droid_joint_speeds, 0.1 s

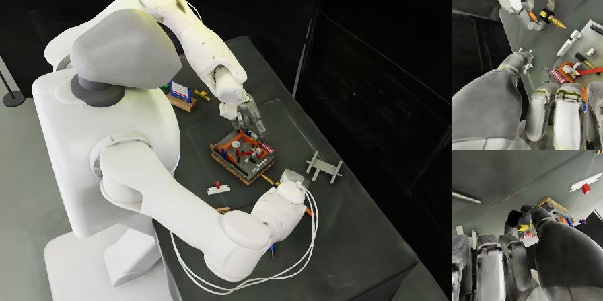R joints 87 -62 -27 91 -93 -10 9, 441 -210 60, -2 34 -94, -97 -22 -6, 24, tips -48 -79 197, -45 -111 197, -27 -77 97, -8 -80 92, 11 -86 81. L joints 118 -13 -41 95 45 -40 -27, 449 -64 170, 4 -79 -61, 17 61 -77, 28, tips -48 75 195, -48 111 195, -27 78 98, -5 79 94, 13 85 84. Camera -59 -776 1223, 29 53 -80, 89 -46 1

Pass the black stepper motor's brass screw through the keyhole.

[-0.09, 0.19, 0.00, -0.06, 0.01, -0.04, -0.06, 1.00, 0.000, 0.000, 0.000, 0.000, 0.000, 0.000, 0.000, 0.000, 0.000, 0.000, 0.000, 0.000, 0.000, 0.000, 0.000, -0.03, -0.03, 0.04, 0.00, -0.05, -0.01, -0.02, 0.69, 0.000, 0.000, 0.000, 0.000, 0.000, 0.000, 0.000, 0.000, 0.000, 0.000, 0.000, 0.000, 0.000, 0.000, 0.000]
